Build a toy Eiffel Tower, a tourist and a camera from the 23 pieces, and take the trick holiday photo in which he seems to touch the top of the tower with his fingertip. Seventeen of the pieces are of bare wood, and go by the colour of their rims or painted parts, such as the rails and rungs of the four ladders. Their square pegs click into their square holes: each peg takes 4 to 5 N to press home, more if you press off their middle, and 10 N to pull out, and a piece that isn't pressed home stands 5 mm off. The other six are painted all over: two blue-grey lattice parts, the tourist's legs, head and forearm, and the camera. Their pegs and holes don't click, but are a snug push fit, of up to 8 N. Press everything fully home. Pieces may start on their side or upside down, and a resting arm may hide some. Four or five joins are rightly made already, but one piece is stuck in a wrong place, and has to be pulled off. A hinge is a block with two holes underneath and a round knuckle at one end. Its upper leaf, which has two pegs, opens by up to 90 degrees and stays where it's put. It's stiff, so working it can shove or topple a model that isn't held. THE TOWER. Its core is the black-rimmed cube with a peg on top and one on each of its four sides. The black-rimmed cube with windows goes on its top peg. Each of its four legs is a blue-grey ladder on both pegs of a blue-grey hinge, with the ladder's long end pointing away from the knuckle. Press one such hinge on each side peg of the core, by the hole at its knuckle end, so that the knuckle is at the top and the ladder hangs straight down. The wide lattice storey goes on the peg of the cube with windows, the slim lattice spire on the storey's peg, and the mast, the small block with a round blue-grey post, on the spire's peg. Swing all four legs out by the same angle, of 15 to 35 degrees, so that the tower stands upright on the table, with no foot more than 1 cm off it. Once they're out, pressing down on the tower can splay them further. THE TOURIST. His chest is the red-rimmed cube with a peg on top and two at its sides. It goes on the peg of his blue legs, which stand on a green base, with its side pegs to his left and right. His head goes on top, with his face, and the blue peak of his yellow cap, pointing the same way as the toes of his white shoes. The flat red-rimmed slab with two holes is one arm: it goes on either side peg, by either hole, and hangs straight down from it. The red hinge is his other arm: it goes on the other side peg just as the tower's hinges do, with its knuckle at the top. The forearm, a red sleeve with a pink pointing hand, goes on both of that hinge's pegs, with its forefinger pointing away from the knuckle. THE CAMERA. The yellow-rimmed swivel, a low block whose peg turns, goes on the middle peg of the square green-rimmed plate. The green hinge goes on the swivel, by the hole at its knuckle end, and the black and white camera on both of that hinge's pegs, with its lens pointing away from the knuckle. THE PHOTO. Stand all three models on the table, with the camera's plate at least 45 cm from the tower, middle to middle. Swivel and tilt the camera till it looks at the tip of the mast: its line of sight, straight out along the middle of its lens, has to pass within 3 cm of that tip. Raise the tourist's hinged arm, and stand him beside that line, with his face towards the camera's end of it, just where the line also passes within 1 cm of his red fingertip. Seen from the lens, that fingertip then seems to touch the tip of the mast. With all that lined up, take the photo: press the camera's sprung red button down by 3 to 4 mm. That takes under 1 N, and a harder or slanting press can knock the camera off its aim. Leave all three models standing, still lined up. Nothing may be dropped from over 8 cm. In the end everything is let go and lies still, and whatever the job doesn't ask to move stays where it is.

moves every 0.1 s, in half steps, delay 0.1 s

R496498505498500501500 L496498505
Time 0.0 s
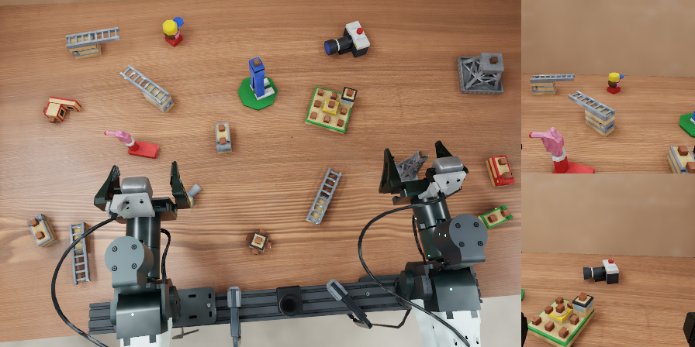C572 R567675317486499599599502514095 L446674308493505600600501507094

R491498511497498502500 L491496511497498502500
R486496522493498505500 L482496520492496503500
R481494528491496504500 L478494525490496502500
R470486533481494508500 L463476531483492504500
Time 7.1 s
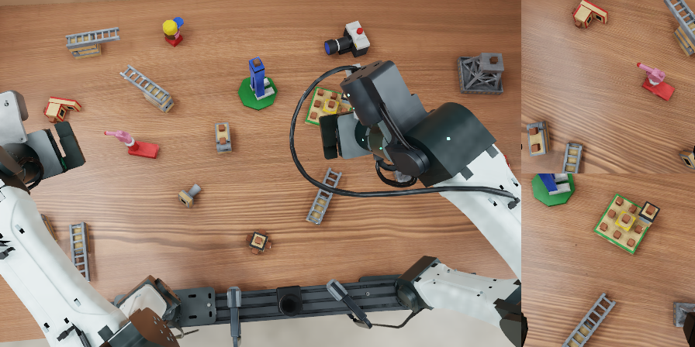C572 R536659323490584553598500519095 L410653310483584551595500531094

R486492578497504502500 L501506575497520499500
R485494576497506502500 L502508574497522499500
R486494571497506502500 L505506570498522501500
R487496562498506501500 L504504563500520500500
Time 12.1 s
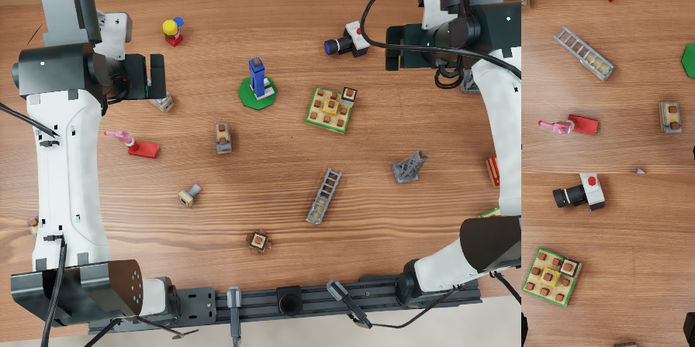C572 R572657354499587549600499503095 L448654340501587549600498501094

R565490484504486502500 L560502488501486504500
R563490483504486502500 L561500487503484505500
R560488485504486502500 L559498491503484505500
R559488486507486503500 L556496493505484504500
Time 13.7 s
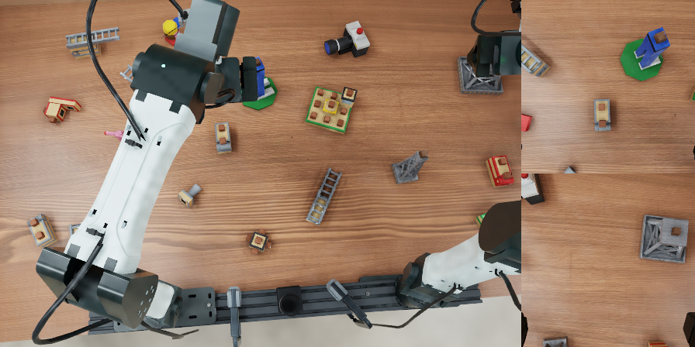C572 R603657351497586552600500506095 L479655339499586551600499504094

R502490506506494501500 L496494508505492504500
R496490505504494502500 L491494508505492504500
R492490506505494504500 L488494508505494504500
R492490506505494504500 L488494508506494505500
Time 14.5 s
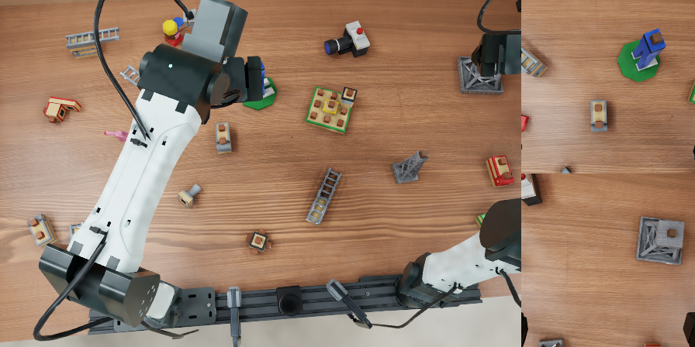C572 R604656351497585552600500506095 L480655339499586551600499505094

R491492504504494502500 L489494505505494504500
R491492504504494502500 L489494505505494504500
R491492504504494502500 L489494505505494504500
R492492503504494502500 L489494505505494504500
R495494503 L489496505503496505500
R497496502 L492496503
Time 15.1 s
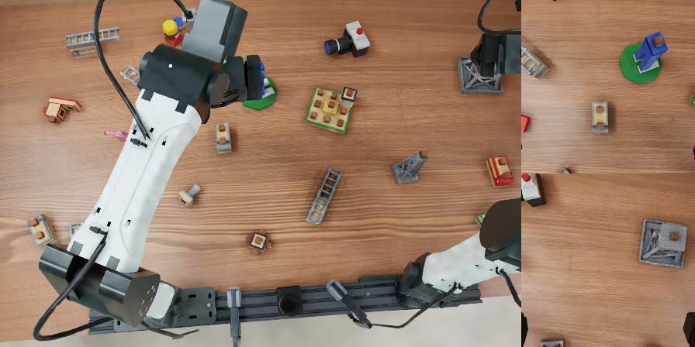C572 R603656352495585553600501509095 L479654340497585552600500506094

L494498502
L497498502
hold
hold
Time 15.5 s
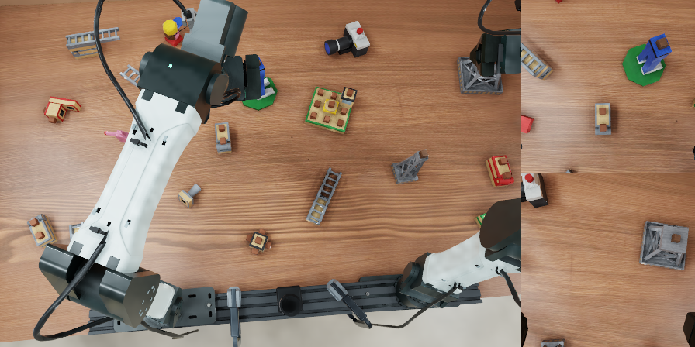C572 R602656352494585553600501509095 L479654340496585552600500507094

R501498487500506500500 L498502487500502500500
R503500473500510500500 L501504473497506499500
R504502449500516500500 L496510449493510500500
R503498427499522498500 L494512429493514500500
R505490412501528497500 L495512411490518500500
R508490407501532497500 L498514402487522499500
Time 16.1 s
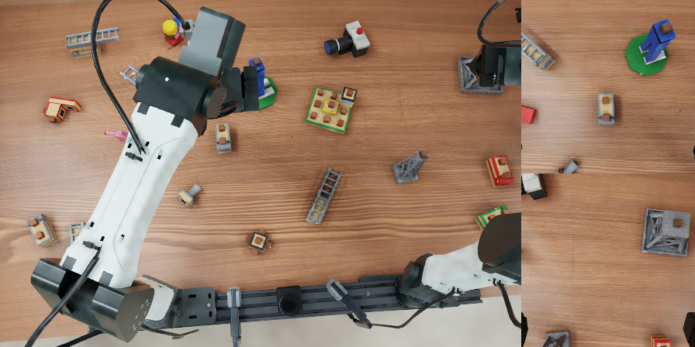C572 R602656343497585553600502503095 L477655332497586551600501504094

R509498421501530497500 L501516417487520499500
R511504422499530498500 L501520417487520499500
R510508416496530498500 L500524412487522499500
R510508420496530498500 L498524416487520499500
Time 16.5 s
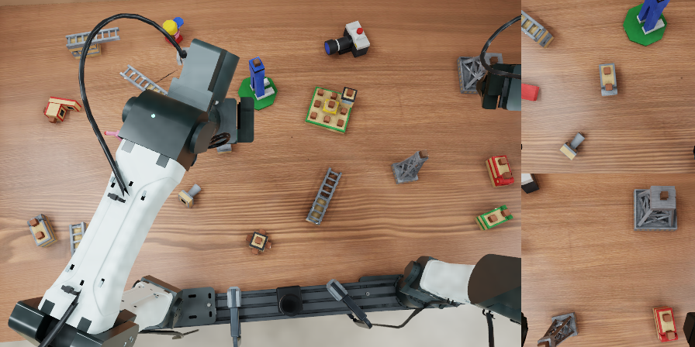C572 R603655332503584554600502491095 L477657319500589546600501497094

R508506414496530498500 L498520416487520499500
R508510409497532499500 L498524413486520497500
R506514418497530499500 L500524422487520499500
R506512421496528498500 L500520434489518498500
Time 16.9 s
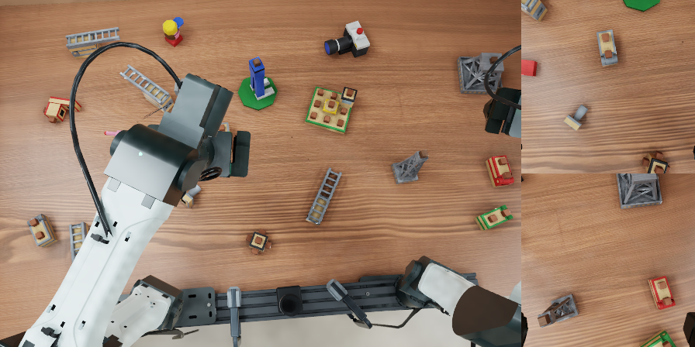C572 R603654319510583554598502478095 L476658307504590543599501489094

R506514425494526499500 L501520446489516498500
R508516431494526499500 L500522451488514501500
R507514447496522498500 L500520458490512500500
R504516453496518498500 L502518467492510498500
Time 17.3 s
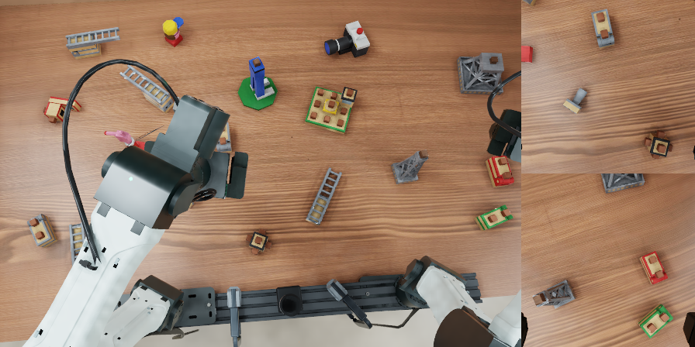C572 R603653310516583553595502469095 L475659302505591541599501485094

R505516458494516499500 L501518470492508498500
R504516461496516501500 L501518473492508498500
R505516465496514501500 L502516474493508500500
R502518467496512501500 L500516476493508500500
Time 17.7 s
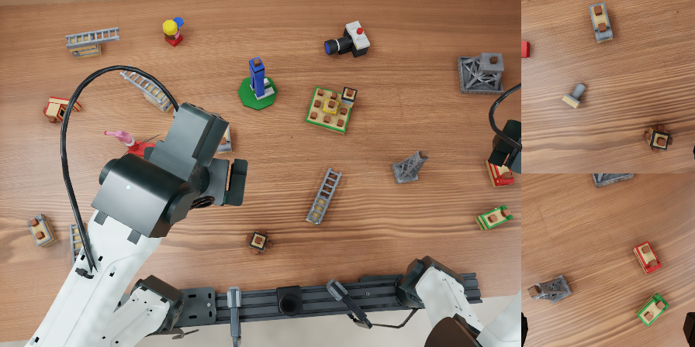C572 R604653305519583552593502464095 L475659300506591540599501484094

R501516473494510499500 L501516477493508500500
R501516473494510499500 L501516480493506500500
R499516471496510501500 L502516482493506500500
R501516473496510501500 L500516483493506500500
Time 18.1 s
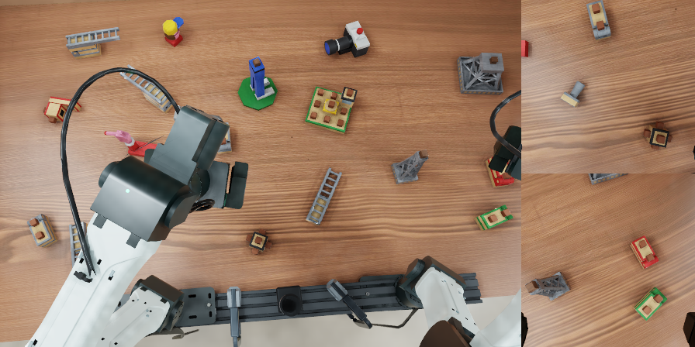C572 R604653303520583552592502462095 L475659299506591540599501483094

R500516478496508501500 L500516483492506498500
R500516483494506499500 L500516483492506498500
R501518484493506500500 L500516483493506500500
R500518486493506500500 L500516483493506500500
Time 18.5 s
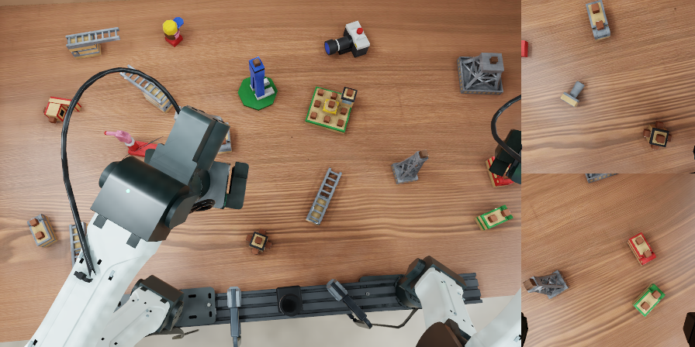C572 R604653302521583552592502461095 L475659299507591540599500483094

R501516487496506501500 L499516484493506500500
R501516487496506501500 L499516484493506500500
R501516487496506501500 L499516484493506500500
R501516487494506499500 L499516484493506500500
R501516487494506499500 L499516484493506500500
R501516487494506499500 L499516484493506500500
R501516487496506501500 L501510487494504499500
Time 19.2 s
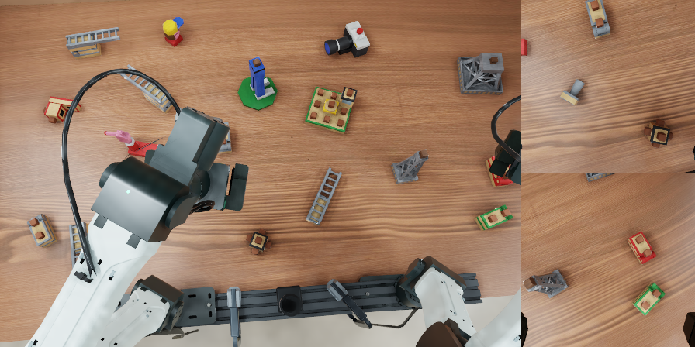C572 R604653302521583552592502460095 L475661298507592538598501482094

R501516487496506501500 L502506492
R499516488496504501500 L499502496
R501516487496504501500 L499502496
R501516487494506499500
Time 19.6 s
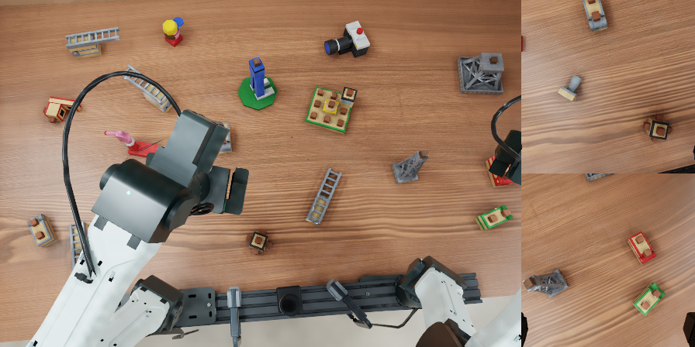C572 R604653302521583552592502460095 L475661297508592537598500480094

R501516487494504499500
R499516488494504499500
R499516488496504501500
R499516488494504499500
R499516488494504499500
R499516488494504499500
R499516488496504501500 L483508500498496504500
R499516488496504501500 L468514500497492507500
R499516488494504499500 L447524498494490512500
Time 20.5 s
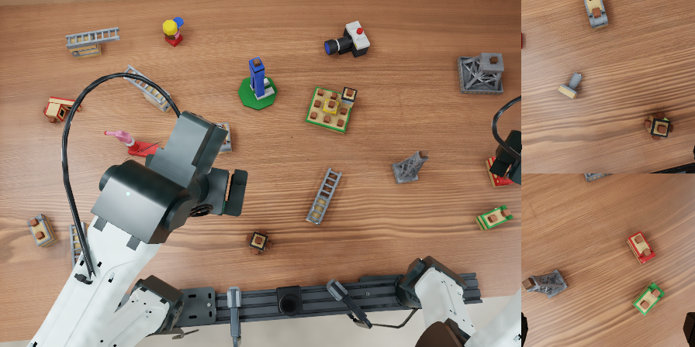C572 R604653302521583551592502460095 L474662296506593536598501482094

R499516488494504499500 L435530494490488514500
R499516488494504499500 L425536494487488516500
R501516487494504499500 L423538495485488517500
R501516487496504501500 L429536496487492516500
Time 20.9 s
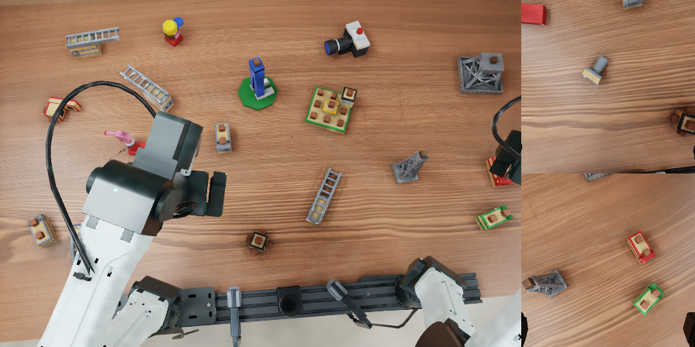C572 R604653302521583551592502460095 L462668295497596529599506491094

R499516488496504501500 L426536495484492516491
R499516488494504499500 L422538496483492514491
R499516488494504499500 L422538496482492513500
R499516488494504499500 L423540495479494512495
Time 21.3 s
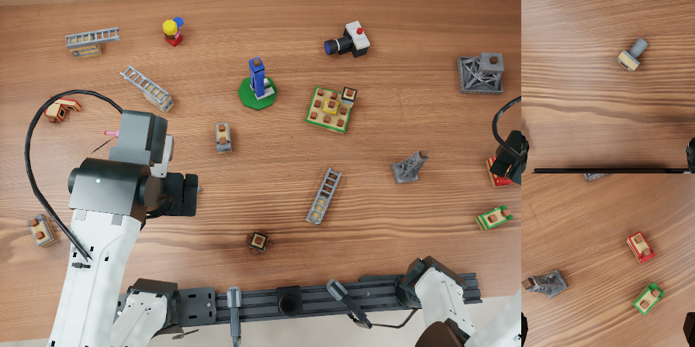C572 R604653302521583551592502460095 L450675293490598518599510499086

R499516488494504499500 L422540496480494509495
R499516488496504501500 L422540496480496509500
R499516488496504501500 L421542494479496505495
R499516488494504499500 L419542493479496505495
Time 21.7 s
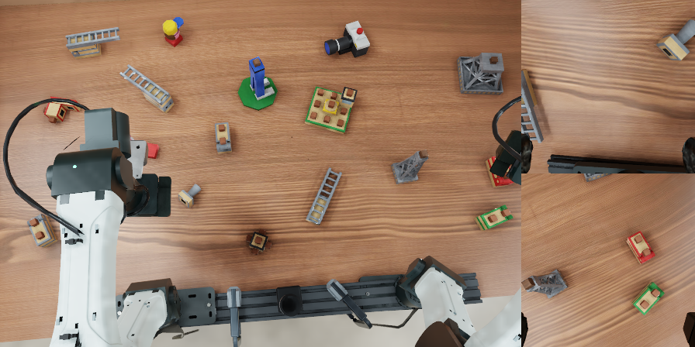C572 R604653302521583551592502460095 L438681291487599506599512505079

R499516488494504499500 L421540491478496503500
R499516488494504499500 L420540490478496500494
R499516488496504501500 L417540489477496499494
R499516488496504501500 L420540490479496498500
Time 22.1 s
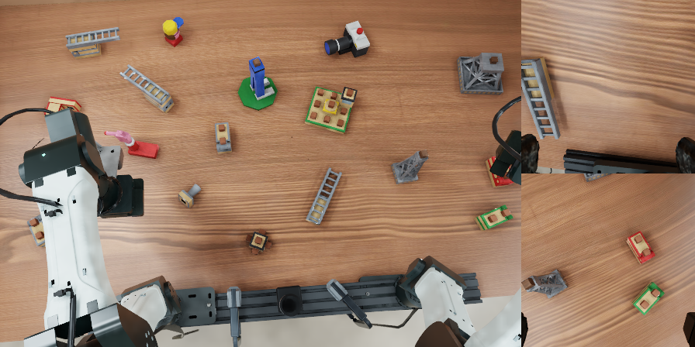C572 R604653302521583551592502460095 L426688289490599494599511511072

R499516488494504499500 L420540490481496496495
R499516488494504499500 L416536490482494495495
R499516488494504499500 L415532493484494494500
R499516488496504501500 L414528499487496495495
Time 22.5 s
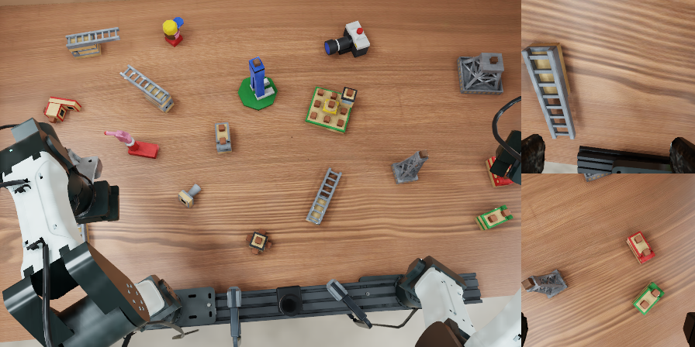C572 R604653302521583551592502460095 L415696286498598481599505516067

R499516488496504501500 L419526503489496495495
R499516488494504499500 L426522502492496496500
R499516488494504499500 L436516503494498499500
R499516488494504499500 L449516504497500502500
